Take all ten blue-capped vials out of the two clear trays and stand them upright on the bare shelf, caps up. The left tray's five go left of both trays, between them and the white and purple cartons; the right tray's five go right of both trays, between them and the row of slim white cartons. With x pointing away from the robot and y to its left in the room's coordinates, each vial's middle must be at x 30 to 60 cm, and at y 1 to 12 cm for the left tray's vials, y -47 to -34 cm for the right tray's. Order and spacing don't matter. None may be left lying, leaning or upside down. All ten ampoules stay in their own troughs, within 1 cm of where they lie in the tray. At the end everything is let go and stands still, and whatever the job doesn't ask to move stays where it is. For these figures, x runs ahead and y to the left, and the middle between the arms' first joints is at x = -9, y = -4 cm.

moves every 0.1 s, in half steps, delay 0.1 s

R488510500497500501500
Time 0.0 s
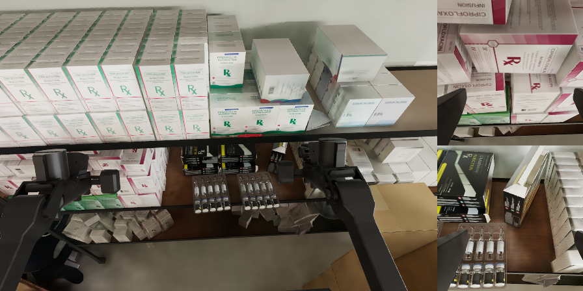C549 R565641357494563578599498510086 L410646348496564577600502503087

R460538498491498504500
R424574491480496507500
R396606477473496507500
R380620459471496502500
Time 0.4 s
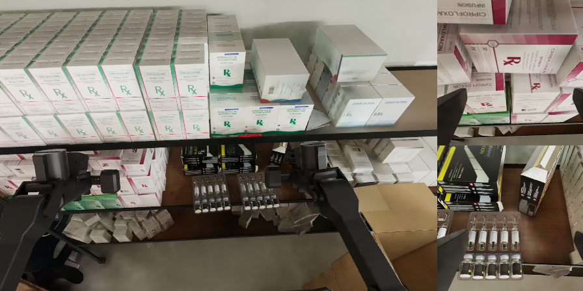C549 R551654355490571569599502512086 L410646348496564577600502503086

R380626440471496498500
R393618425476496493500
R413602423482496492500
R439578433489496491500
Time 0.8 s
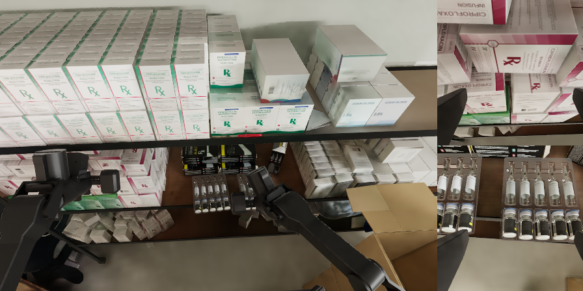C549 R529678341492583556599500515086 L410646348496564577600502503086

R467546458494498494500
R488516484
hold
hold
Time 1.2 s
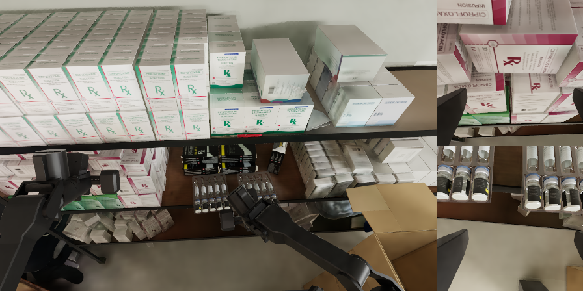C549 R525683336493584554599498516086 L410646348496564577600502503086

hold
hold
R494504510495500497460
R486510517489500496460
R483510522484502496460
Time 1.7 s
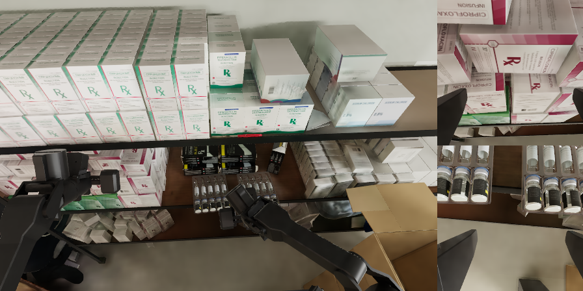C549 R524684338495586551599497516050 L410646348496564577600502503086

R486510517486500497473
R486510517486500497495
R482510520486500497500
R483510522484502496500
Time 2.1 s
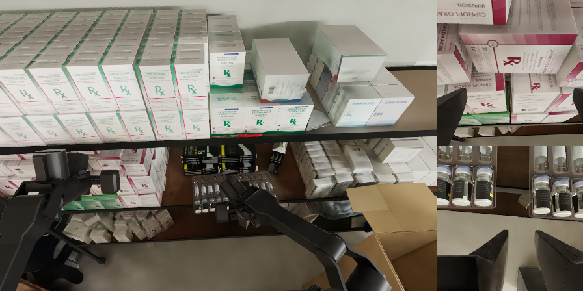C549 R521686341497590543599496516022 L410646348496564577600502503086

R484512521484500496500
R485512519484500496500
R485512519485500494500
R483510518485500494500
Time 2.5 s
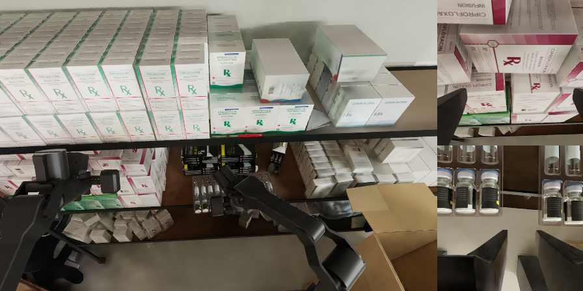C549 R518689346501595532599494515023 L410646348496564577600502503086

R484512521484500496500
R483510522484500496500
R484512521484500496500
R486510517486502497500
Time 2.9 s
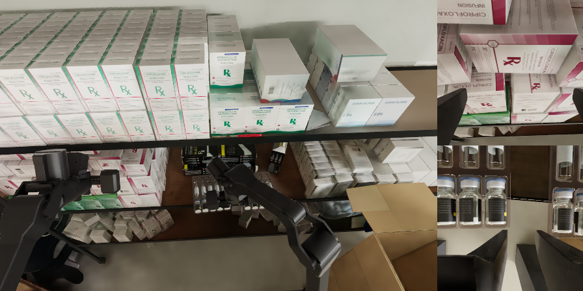C549 R514691351505598521598492516023 L410646348496564577600502503086

R485512514486500497500
R487508515489500496500
R489508515490500497500
R490508513490502497500
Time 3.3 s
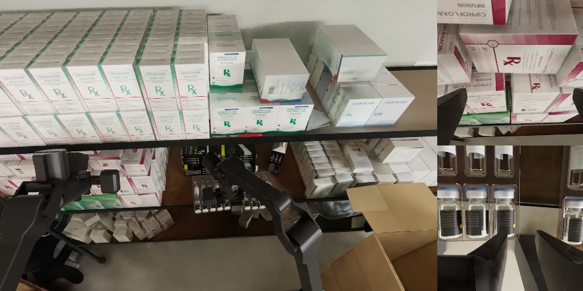C549 R512694354507599512598491516023 L410646348496564577600502503086

R492506509492500498500
R491504508494500499500
R492504509494500499500
R492506509494500499500
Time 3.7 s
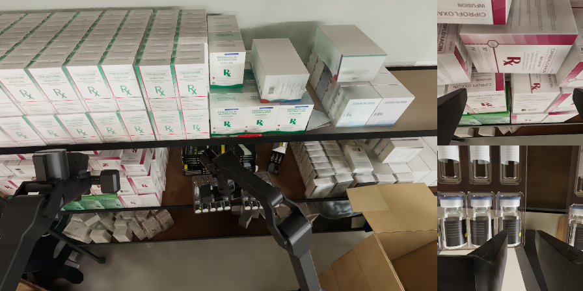C549 R510695356509599507598490516023 L410646348496564577600502503086

R493506508494500499500
R496504507
R496504507494500499500
R496504507
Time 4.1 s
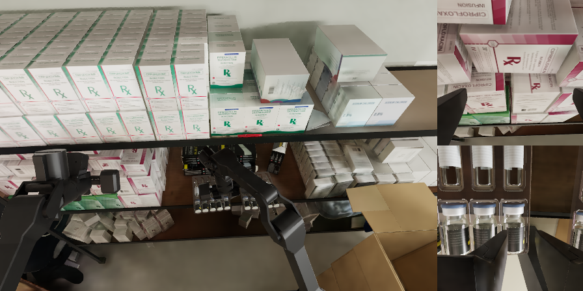C549 R509696358510599504598490516023 L410646348496564577600502503086

R494504506496500500500
R497504505495500497500
R494506506
R497506505494500499500
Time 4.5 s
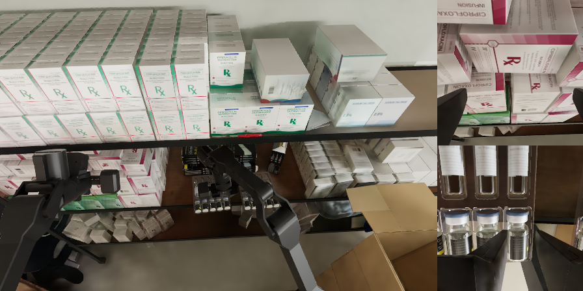C549 R509697358511599500598489517023 L410646348496564577600502503086

R496504507
R494502506496500500500
R494504506497500498500
R495502504
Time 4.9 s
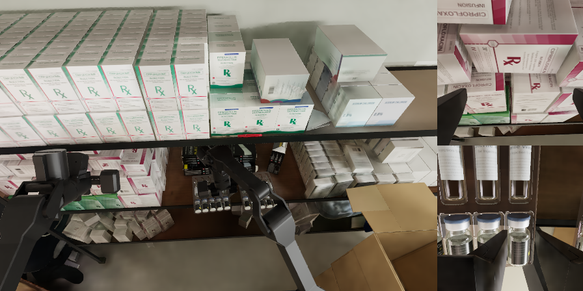C549 R508698360512599497598489517023 L410646348496564577600502503086

hold
hold
hold
hold
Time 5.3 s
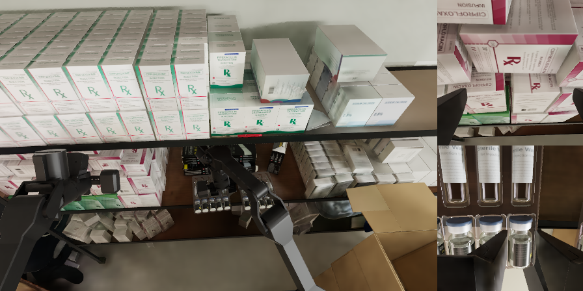C549 R507698360512599497598489517023 L410646348496564577600502503086

hold
R502504501496500500500
R502508501494502499500
R501508503
R501508503497500501500
R502508501
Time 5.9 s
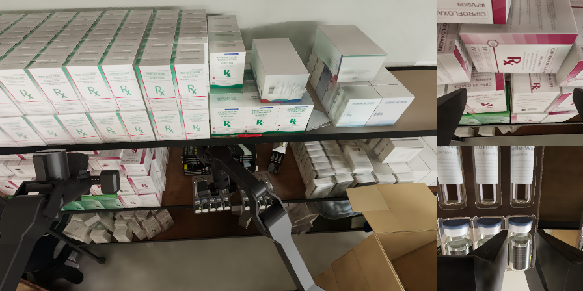C549 R508700360513599494598489517023 L410646348496564577600502503086

R500506500496500500500
R501508498
R498508499
R503508499
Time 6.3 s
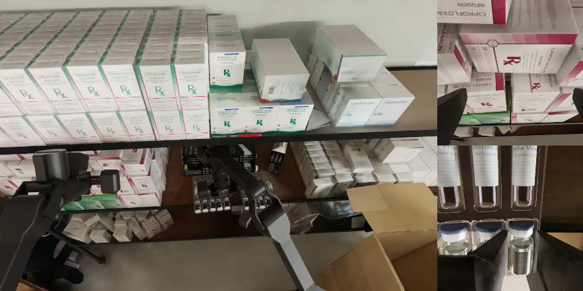C549 R508702360513599491598489517023 L410646348496564577600502503086

R502506501
R500504500
R500504500
hold
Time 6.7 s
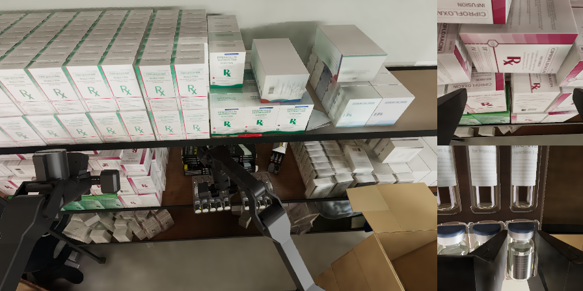C549 R508703360513599491598489517023 L410646348496564577600502503086

R500504500
R500504500
R500506500
R500504500
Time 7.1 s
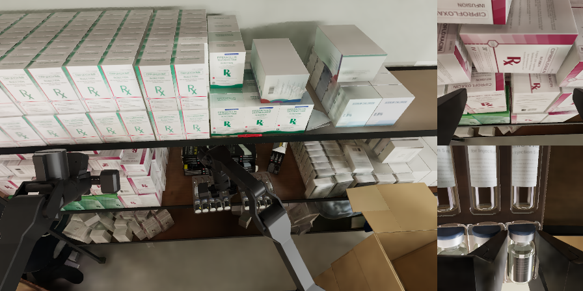C549 R508703360513599491598489517023 L410646348496564577600502503086

R500500500
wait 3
R502498501
R502494501
R500496500500500500486
R500498500500500500486
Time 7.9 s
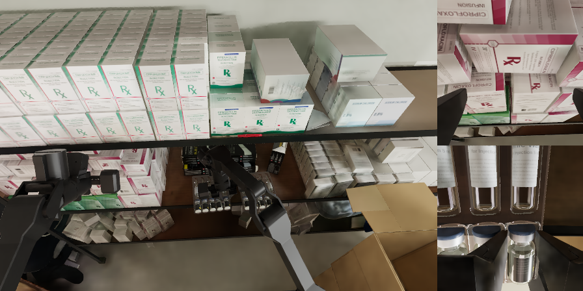C549 R508703360513599492598489517019 L410646348496564577600502503086

R499498502500500500491
R500496500500500500493
R500498500500500500493
R502500501500500500493
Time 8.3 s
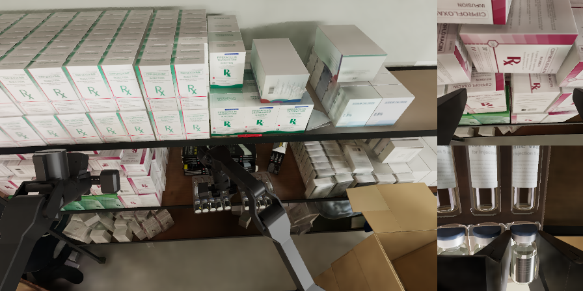C549 R508703360513599491598489517017 L410646348496564577600502503086

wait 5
R499488502502500501490
R499478502506500501490
R499470502513498501490
R501468503520498502490
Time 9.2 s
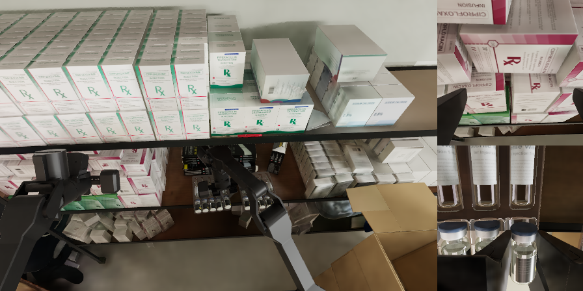C549 R508699360512599495598489517017 L410646348496564577600502503086

R492474509523494508490
R486480513524490514490
R478480515527486518490
R472478516531484518490
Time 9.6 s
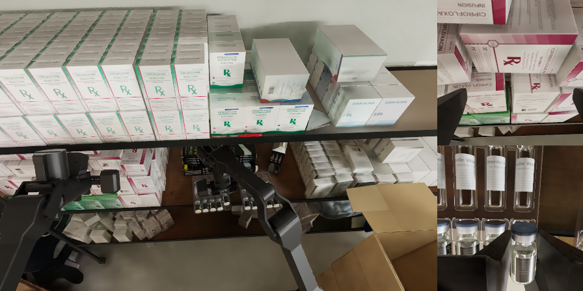C549 R506695362504599512597494522017 L410646348496564577600502503086

R470480515528486516490
R474484513523488513490
R475486511519490511490
R474490513519490511490
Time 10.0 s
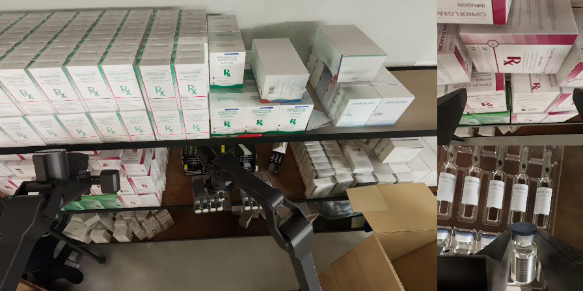C549 R501692364493596527596498529017 L410646348496564577600502503086

R472490512516490512490
R473492510516490512490
R472492512517490510490
R472496512517490510490
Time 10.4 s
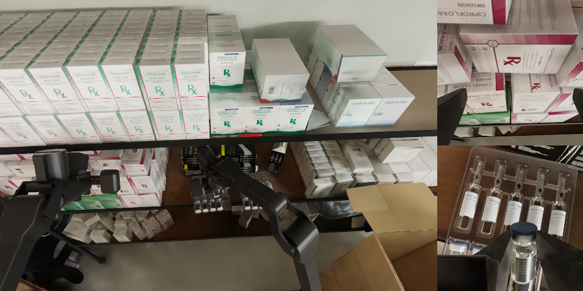C549 R495690367483590539593502537017 L410646348496564577600502503086

R471496511517492510490
R474494508516492509490
R476496509516492509490
R473496510516490512490
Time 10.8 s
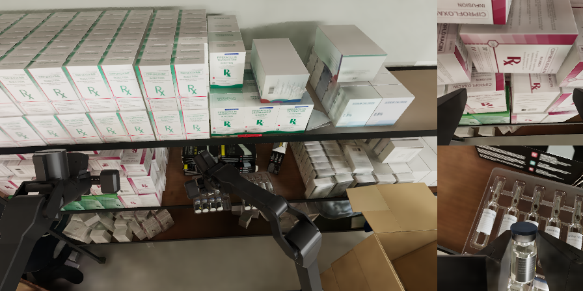C549 R490690369474584547590503543016 L410646348496564577600502503086

R471498511518490513490
R474498508516492509490
R476498509514492508490
R473498510516492509490
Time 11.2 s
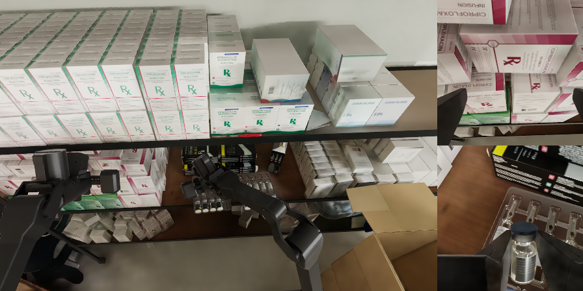C549 R484690371466577554587505549016 L410646348496564577600502503086

R472498512519492511490
R477500512516492509490
R473504510514492508490
R474504513516492509490
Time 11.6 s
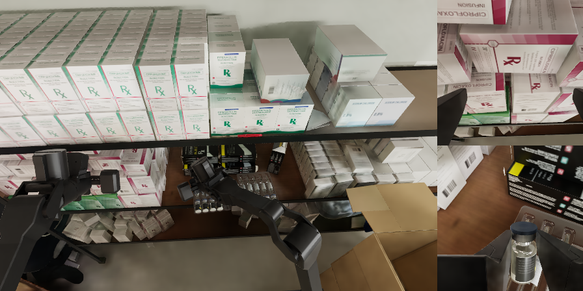C549 R479690373457568560584505554016 L410646348496564577600502503086

R472504512515492511490
R473504510515492511490
R473502510516492509490
R473504510516492509490
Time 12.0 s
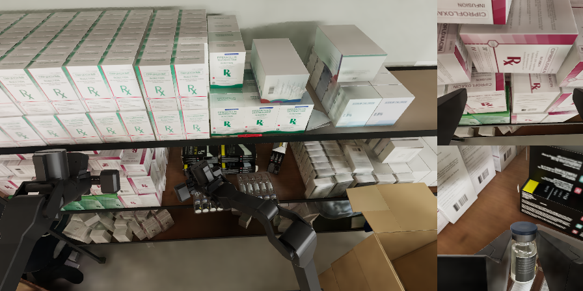C549 R474691375449557564580504559016 L410646348496564577600502503086

R471506511514492508490
R472504512514492508490
R477506508512494507490
R479506509509494508490
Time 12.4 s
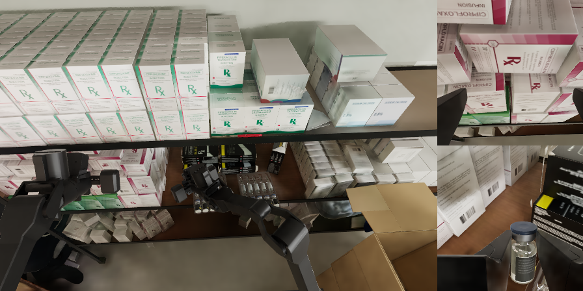C549 R469692378443548567577503564016 L410646348496564577600502503086

R476508509509494508490
R473510510512492507490
R472508512514494508490
R473506510512494507490
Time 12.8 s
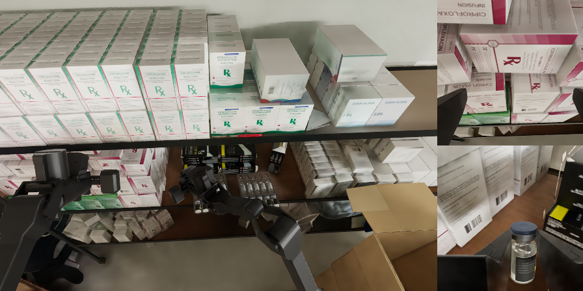C549 R464694380438540567574502567016 L410646348496564577600502503086

R485504505507496504490
R487504506505498503490
R486508508505498503490
R483510506507496504490
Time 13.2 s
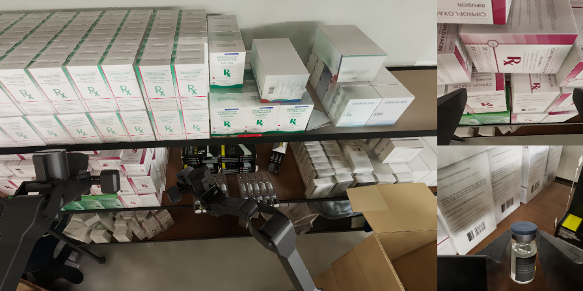C549 R461696381435536567572500569016 L410646348496564577600502503086

R482506503507496504490
R485508505505496503490
R487506506505498503490
R488506505505498503490
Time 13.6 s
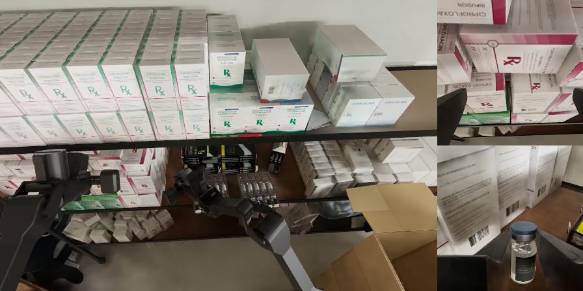C549 R457698382433531567570499571016 L410646348496564577600502503086

R490504506
R490502506502498504490
R491504504
R492502502503498502490
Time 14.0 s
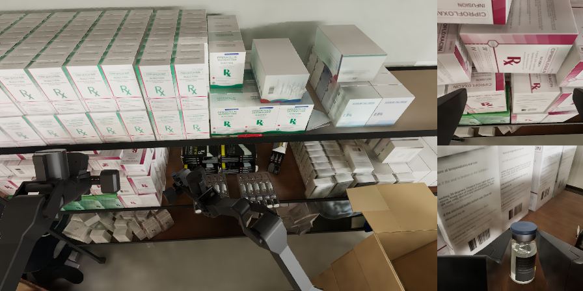C549 R456699383432529567570499572016 L410646348496564577600502503086

R492504502
R492504502503498502490
R493502505
R493502505503498502490
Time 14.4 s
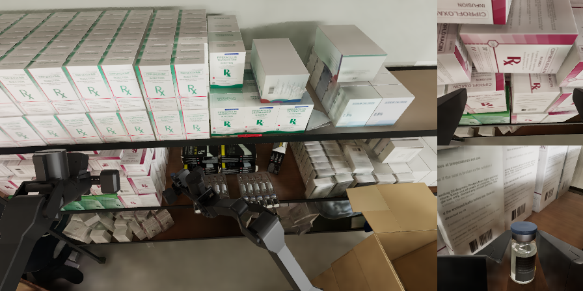C549 R454700383431527567569498572016 L410646348496564577600502503086

R493502500
R497504501
R499508502
R501510503
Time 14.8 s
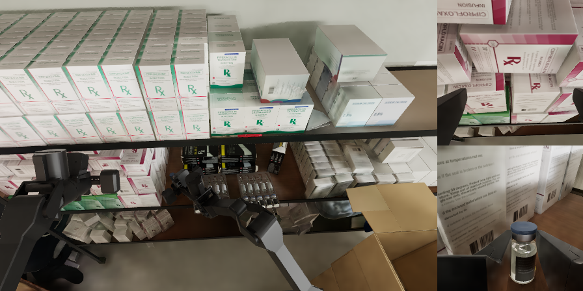C549 R453700384430526566568498573016 L410646348496564577600502503086

R502510501
R501508498
R501506498
R503506499
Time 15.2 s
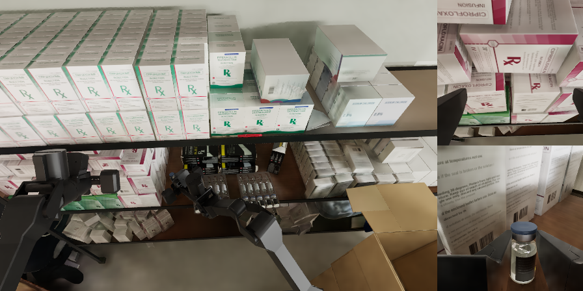C549 R453700384430525567568498573016 L410646348496564577600502503086

R501506498
R502504501
R501508498
R500504500
R500506500
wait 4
R500502500500500500514
R501504498500500500514
R499502497500500500512
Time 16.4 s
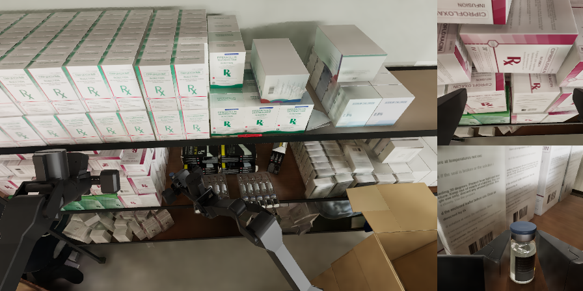C549 R453701384430526567568498573026 L410646348496564577600502503086

R499494502
R499490502
R498496499
R500496500
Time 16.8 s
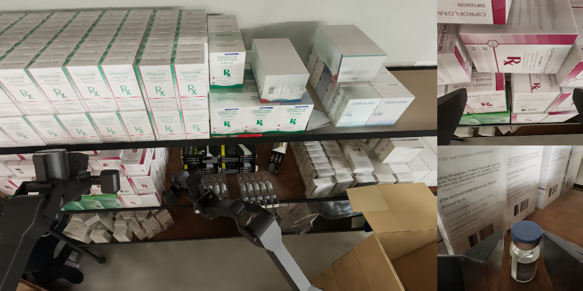C549 R453702384430526566568498573029 L410646348496564577600502503086

hold
hold
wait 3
R505490496
R509474492
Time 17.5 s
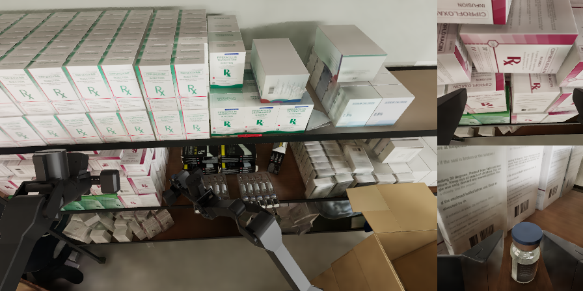C549 R454701383430526566568498573029 L410646348496564577600502503086

R511466488
R510468487
R516482488492502498500
R522496490485506494500
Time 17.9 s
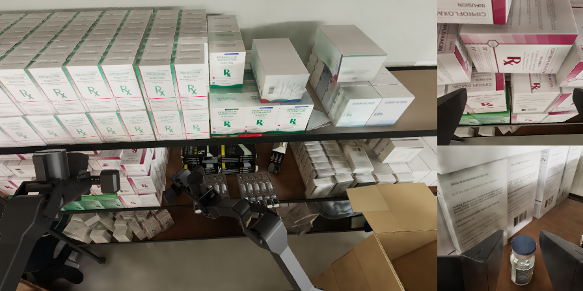C549 R456695381430527566568498573029 L410646348496564577600502503086

R527502490480508491494
R527504490478508490494
R527502490480508491500
R527502490480508491500
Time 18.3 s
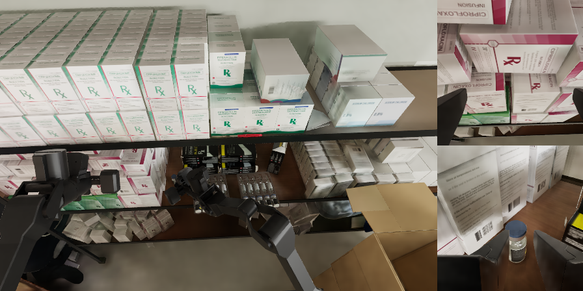C549 R461695379436541565572504569025 L410646348496564577600502503086

R528502488478508490500
R527504490478508490500
R525502489479508493500
R527502490479510493500
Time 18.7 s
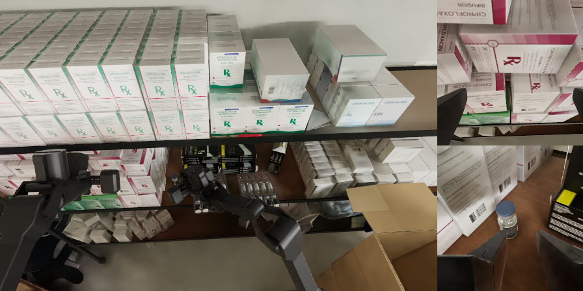C549 R466696376443554562577508564024 L410646348496564577600502503086

R529502489478510490500
R528500488478508490500
R529502489476508489500
R528502488477508492500
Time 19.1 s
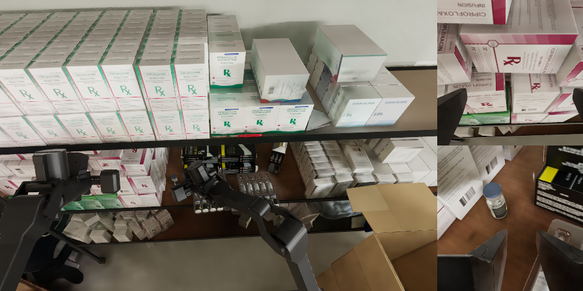C549 R472696374451567556581512557024 L410646348496564577600502503086

R526502487477508492500
R528502488478510490500
R528502488478510490500
R529502486478508490500
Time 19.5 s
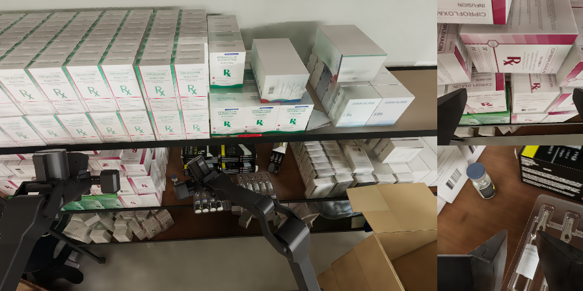C549 R477696372458577549585514550024 L410646348496564577600502503086

R529502486475508491500
R529502489475508491500
R528502488478508490500
R528502488478510490500
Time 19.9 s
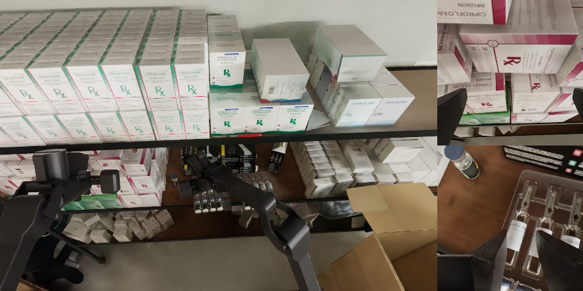C549 R483696369468587537589516542024 L410646348496564577600502503086

R529504486478510490500
R529502486477510492500
R528502488477508492500
R526502487475508491500
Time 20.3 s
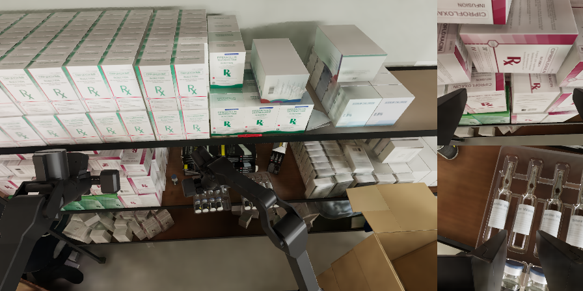C549 R488696367475593526593515535024 L410646348496564577600502503086

R517502491485504494500
R514502492488506493500
R517504491486506492500
R519502490483506493500
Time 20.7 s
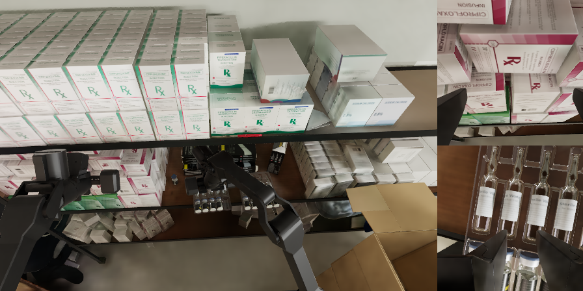C549 R491696365481597516595514529024 L410646348496564577600502503086

R521502491485506494500
R517502491487506495500
R514502492487504495500
R513504494489504496500
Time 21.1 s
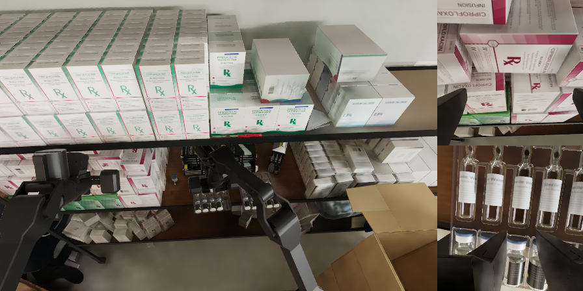C549 R496697363486599506597512523024 L410646348496564577600502503086

R511504493490504497500
R512504495490504497500
R509502496491504495500
R507502495493502496500
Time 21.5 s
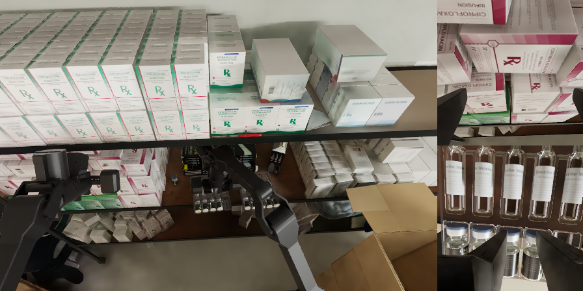C549 R498697362489599499597511520024 L410646348496564577600502503086

R507502495495502497500
R506504497494502499500
R506504497494504499500
R506502497494504499500
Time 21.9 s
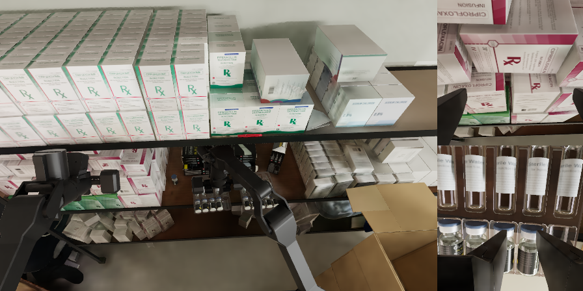C549 R499698361491599496598510518024 L410646348496564577600502503086

R509502496493502496500
R507504495493502496500
R509502496495502497500
R509504496494504499500
